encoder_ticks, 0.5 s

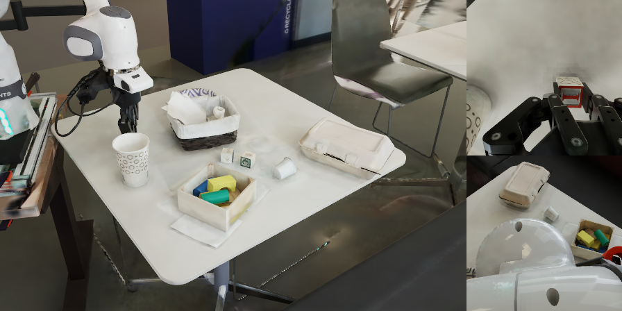R joints -3 8 -14 -163 7 171 -14, 335 -117 36, 0 -1 -100, 19 98 -1, 30. Camera 428 -1177 684, 15 81 -57, 99 -17 1
2009,2142,1894,196,2133,3994,1889,30

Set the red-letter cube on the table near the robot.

1998,2161,1911,198,2162,4008,1867,0
